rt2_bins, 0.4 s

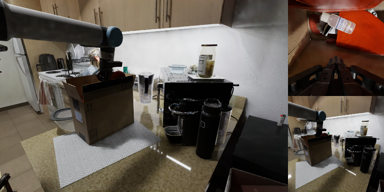R 648 208 263, -9 21 -97, -100 -2 8, 1. Camera 195 -489 480, 71 61 -34, 65 -76 -1

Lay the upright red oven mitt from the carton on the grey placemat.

0 121 113 178 95 99 203 192
